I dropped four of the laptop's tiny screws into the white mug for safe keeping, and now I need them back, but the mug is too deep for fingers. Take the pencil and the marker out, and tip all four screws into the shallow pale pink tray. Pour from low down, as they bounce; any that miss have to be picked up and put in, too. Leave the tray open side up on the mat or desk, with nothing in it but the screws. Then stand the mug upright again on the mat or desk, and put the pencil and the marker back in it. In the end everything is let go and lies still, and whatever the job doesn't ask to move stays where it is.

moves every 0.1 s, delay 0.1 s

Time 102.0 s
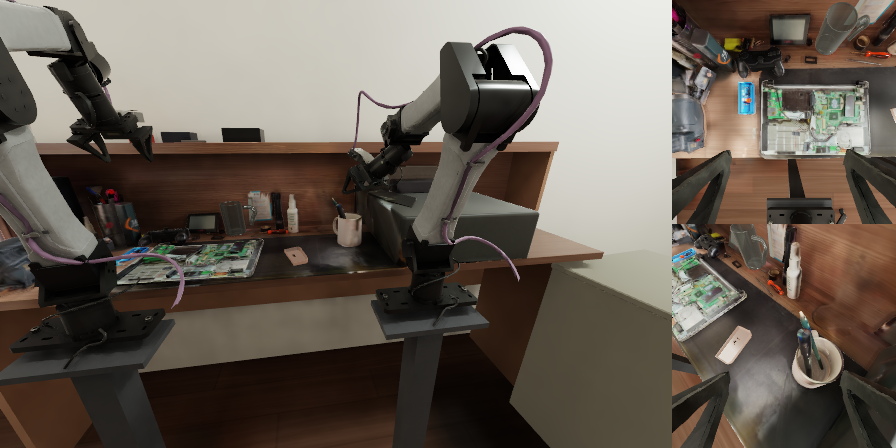C518 R511528434438564545560501580088 L372504405494588547599500513090

hold
hold
hold
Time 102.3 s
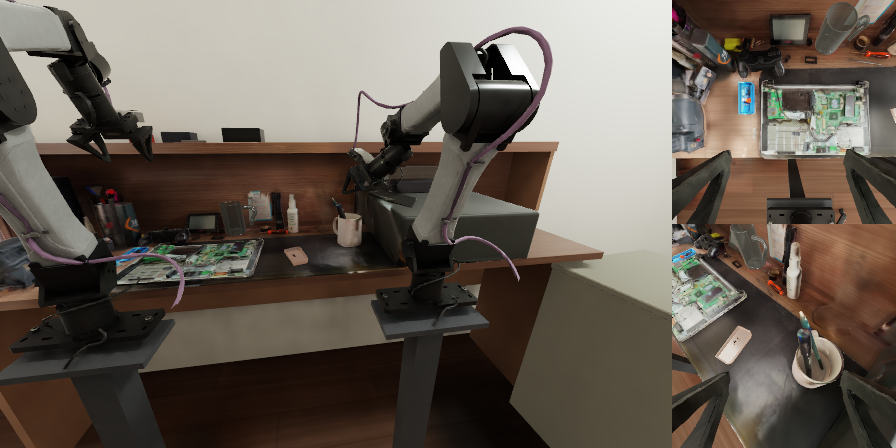C518 R511528434438564545560501580088 L372504405494588547599500513090

done
